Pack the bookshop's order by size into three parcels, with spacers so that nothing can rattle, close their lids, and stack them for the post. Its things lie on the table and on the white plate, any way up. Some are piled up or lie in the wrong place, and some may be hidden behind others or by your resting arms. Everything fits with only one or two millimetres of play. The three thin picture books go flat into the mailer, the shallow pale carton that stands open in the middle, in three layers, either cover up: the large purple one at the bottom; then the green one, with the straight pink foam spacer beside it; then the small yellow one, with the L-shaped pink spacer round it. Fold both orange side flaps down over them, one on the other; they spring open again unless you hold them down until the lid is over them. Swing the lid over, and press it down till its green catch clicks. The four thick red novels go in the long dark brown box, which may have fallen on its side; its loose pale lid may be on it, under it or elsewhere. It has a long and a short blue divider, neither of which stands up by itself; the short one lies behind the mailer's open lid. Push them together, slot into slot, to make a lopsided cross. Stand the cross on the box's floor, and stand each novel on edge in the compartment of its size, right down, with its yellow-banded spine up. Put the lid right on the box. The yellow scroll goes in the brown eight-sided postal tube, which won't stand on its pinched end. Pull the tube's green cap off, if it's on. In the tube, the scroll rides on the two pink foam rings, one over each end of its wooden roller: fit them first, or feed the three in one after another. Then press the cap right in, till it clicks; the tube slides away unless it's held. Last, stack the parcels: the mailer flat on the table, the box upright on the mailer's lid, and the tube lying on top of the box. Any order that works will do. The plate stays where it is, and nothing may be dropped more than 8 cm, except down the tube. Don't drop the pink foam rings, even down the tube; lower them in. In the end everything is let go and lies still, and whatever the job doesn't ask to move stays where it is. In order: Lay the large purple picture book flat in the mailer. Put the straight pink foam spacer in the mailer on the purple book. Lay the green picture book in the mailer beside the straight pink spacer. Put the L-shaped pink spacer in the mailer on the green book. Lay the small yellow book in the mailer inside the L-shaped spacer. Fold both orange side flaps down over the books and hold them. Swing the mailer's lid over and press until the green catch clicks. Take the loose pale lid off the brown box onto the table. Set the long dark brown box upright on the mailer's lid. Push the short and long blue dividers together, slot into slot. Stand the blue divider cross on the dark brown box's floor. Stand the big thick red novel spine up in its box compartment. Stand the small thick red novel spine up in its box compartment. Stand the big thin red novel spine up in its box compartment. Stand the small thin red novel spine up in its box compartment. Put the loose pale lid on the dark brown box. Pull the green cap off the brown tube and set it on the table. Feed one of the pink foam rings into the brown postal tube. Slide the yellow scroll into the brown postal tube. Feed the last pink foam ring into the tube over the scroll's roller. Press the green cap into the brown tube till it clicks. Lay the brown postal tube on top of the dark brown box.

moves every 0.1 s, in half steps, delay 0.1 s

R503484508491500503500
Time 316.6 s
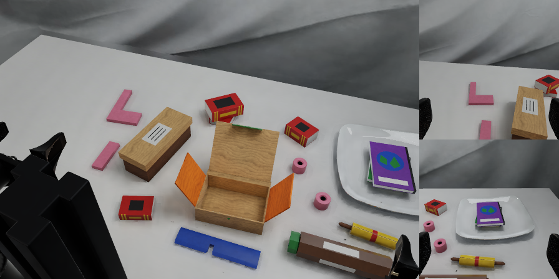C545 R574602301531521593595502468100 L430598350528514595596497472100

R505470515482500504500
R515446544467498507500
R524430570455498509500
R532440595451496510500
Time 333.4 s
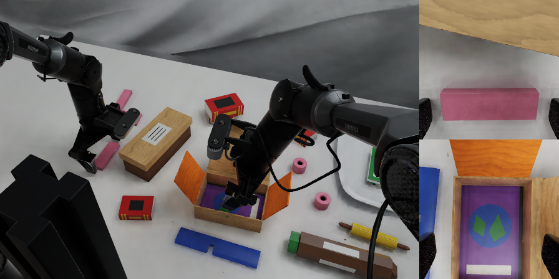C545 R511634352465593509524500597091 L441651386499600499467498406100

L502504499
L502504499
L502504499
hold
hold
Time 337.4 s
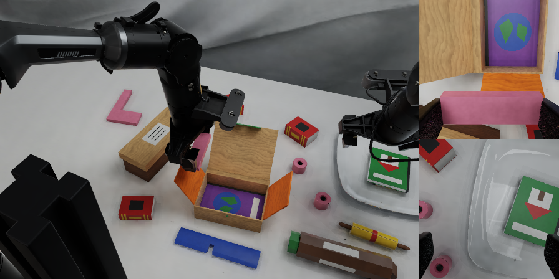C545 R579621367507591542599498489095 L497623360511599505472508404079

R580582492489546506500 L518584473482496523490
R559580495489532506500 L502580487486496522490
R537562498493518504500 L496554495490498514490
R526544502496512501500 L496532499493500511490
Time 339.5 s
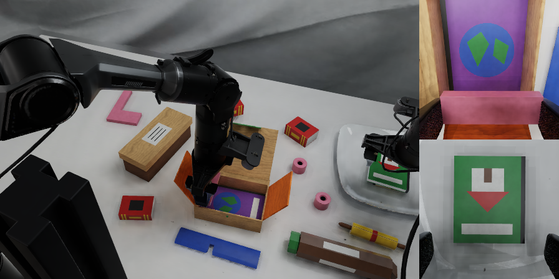C545 R594636365513594532592500461095 L500640355495600493473492404079

L501512510
L501508510
L501506508
L504506507509500497490
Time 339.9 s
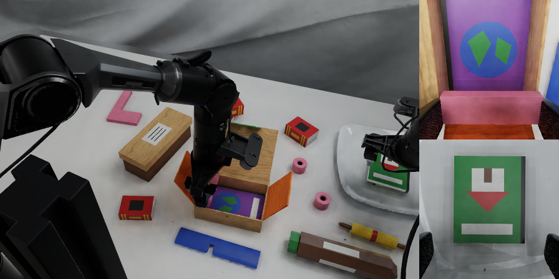C545 R594636365513594532592500461095 L500641355496600492474491404079

L506510506517500494490
L506510506517500494490
L506508504511500496490
L503506503505500496490
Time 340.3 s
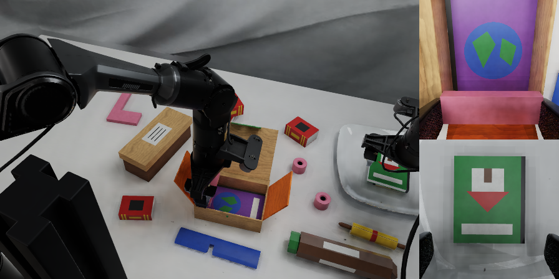C545 R594636365513594532592500461095 L500642356498600497473496404079

L503504503
L503504503
L503504503
L503504503
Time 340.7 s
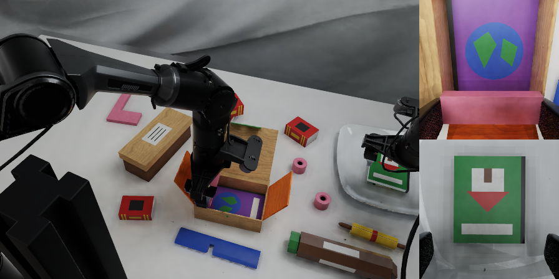C545 R594636365513594532592500461095 L500642356498600498473497404079

L503504503
L503502501
L501502502
hold
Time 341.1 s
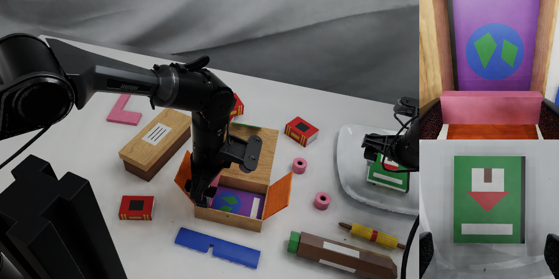C545 R594636365513594532592500461095 L500642356499600499473498404079

hold
L501502502500500500514
L500502500500500500512
L498502501501500502508
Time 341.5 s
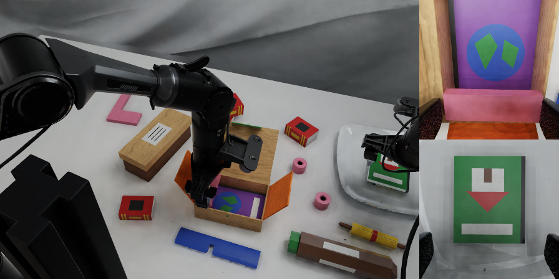C545 R594636365513594532592500461095 L501642356500600499473499404086

L495500498
L495500498
L497500497
L497500497
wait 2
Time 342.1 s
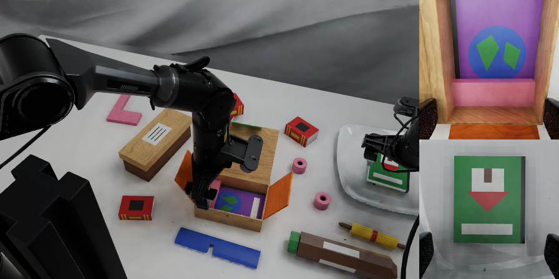C545 R594636365513594532592500461095 L501642357500600500473500404090

hold
L495470498
L492440496499500504500
L495446498
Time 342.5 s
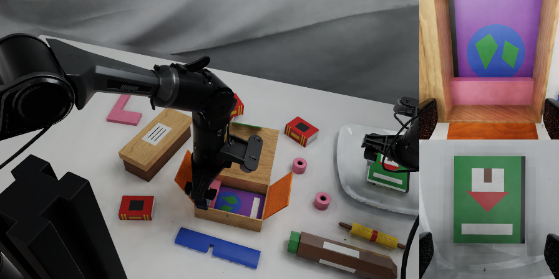C545 R594636365513594532592500461095 L500641356498600499474498404090

L500456500
L504476501
L504484499
L504484501
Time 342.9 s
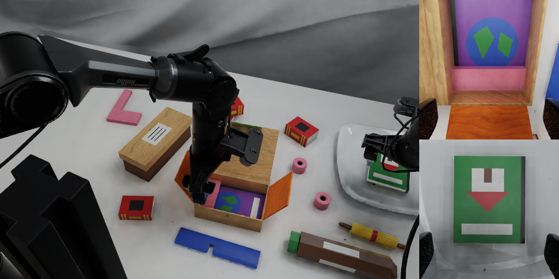C545 R594636365513594532592500461095 L499637356496600498474497404090

L504484501
L504486501
L504490501
L502494499
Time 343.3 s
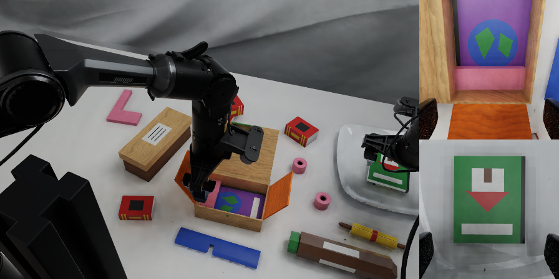C545 R594636365513594532592500461095 L500636356497600499474499404090

hold
hold
hold
hold
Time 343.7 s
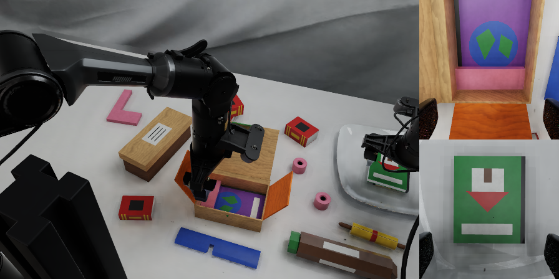C545 R594636365513594532592500461095 L500635356498600500474499404090

R503526509
R508552518
R510558522502498499500
R509552520
R506528517
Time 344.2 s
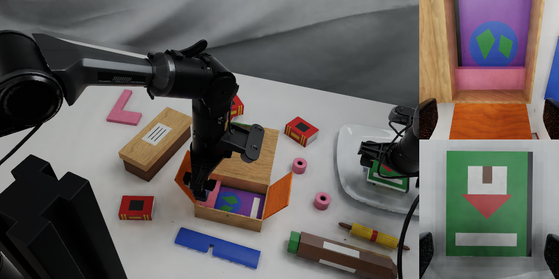C545 R594644366513594531592500461095 L500635356498600500474499404090

R505512513
R503502509
R502498506
R501498504
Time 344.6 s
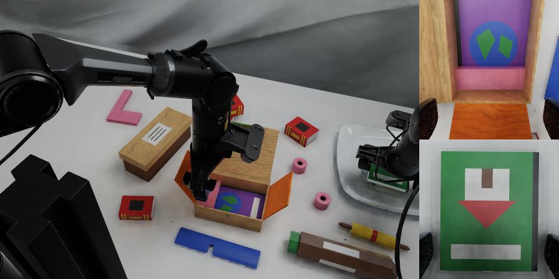C545 R595647368513594531592500461095 L500635356498600500474499404090

R501498504
hold
hold
hold
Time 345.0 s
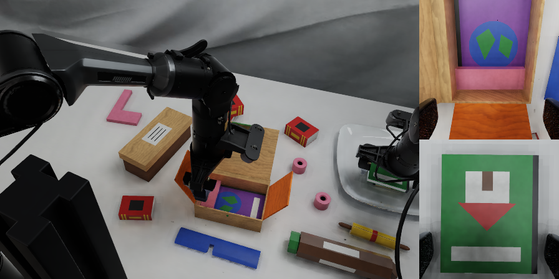C545 R595647368513594532592500462095 L500635356498600500474499404090

hold
hold
R500500500500500500473
R500500500500500500474
R500500500500500500486
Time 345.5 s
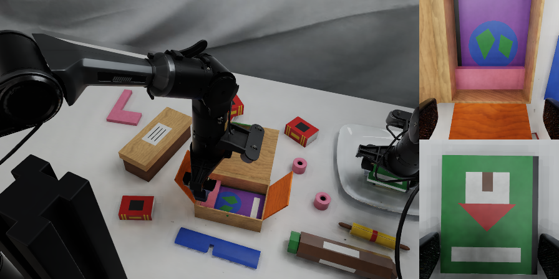C545 R595647368513594532592500462082 L500635356498600500474499404090

R500500500500500500490
R500500500500500500490
R500500500500500500490
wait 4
R500488500 L500482513504494492500
R499476498 L498466526506488487500
R489436504508494497490 L491440554512470479500
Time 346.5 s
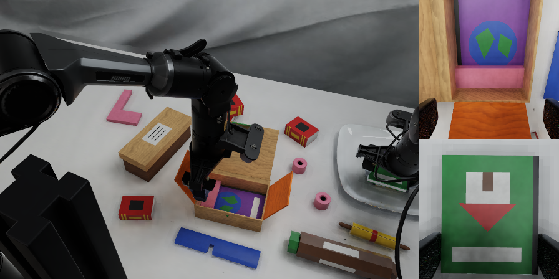C545 R595647368513594532592500462079 L500634356499600500474500404090

R479394507517488494490 L481424580514454474500
R469366508523482492490 L467438602512440475500
R459362503525480492490 L460456613511432477500
R431382496516466492490 L453474617508428480506
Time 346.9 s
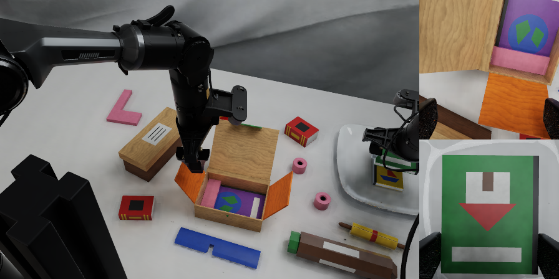C545 R594631370515590542594499467079 L495624367508599507497507400090

R412398490511456490490 L450482619509428482506
R392426486503444490490 L443486617507428483500
R382446483499438490490 L436492617507428483500
R378466478495434491490 L427500616506428485500
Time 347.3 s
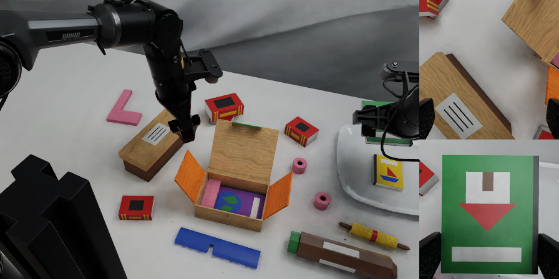C545 R582615370509585551599495491079 L485621384511598514536509407096

R380478476492432490490 L420506614506426485500
R380486471493432492490 L413510610506426485500
R382488470493432492490 L408512608506426485500
R383490468496432493490 L402520603504428486500
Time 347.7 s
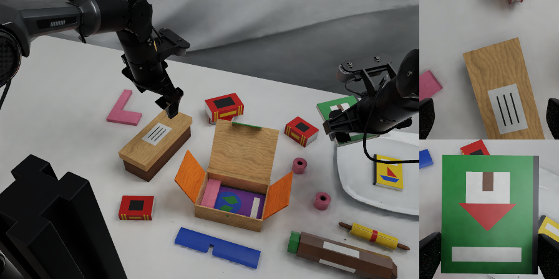C545 R564612368496587549596489528079 L471622400510598519570507429096

R387494465496432495490 L397526601502428489500
R388498462496432495490 L401548587499436492500
R388502458495432498490 L409568575496442493500
R387510454495432498490 L432576555492456496500
